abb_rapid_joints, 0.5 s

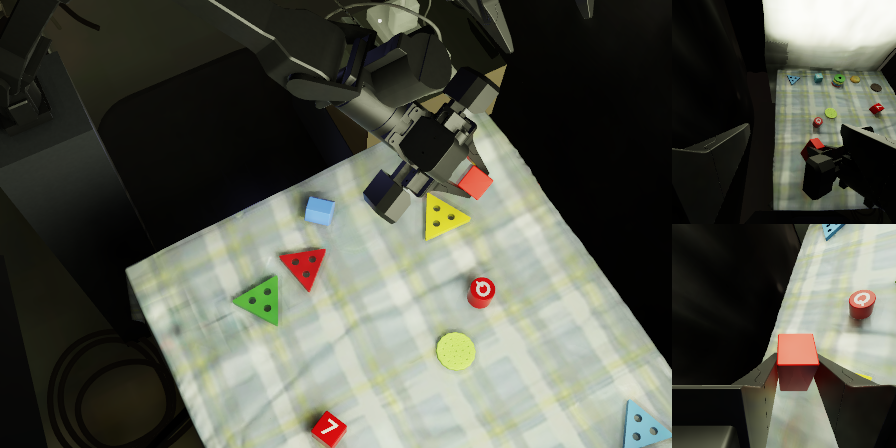R joints 49 124 87 -3 4 39, 393 184 88, 56 54 -63, 29 -84 -46, 25. L joints 1 71 75 -43 1 0, 359 252 288, 77 -1 -63, 0 -100 1, 86. Camera 718 -159 935, -37 19 -91, 46 89 0
T_ROB_R: MoveAbsJ [48.9,123.6,87.4,-3.0,3.6,39.3], vmax, fine, tool0;
T_ROB_R: g_MoveTo 24.7;
T_ROB_L: MoveAbsJ [0.7,70.6,74.8,-43.3,1.0,-0.1], vmax, fine, tool0;
T_ROB_L: g_MoveTo 86.0;

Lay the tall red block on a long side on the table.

T_ROB_R: MoveAbsJ [38.2,122.9,94.8,-19.9,-4.5,76.2], vmax, fine, tool0;
T_ROB_R: g_MoveTo 12.1;
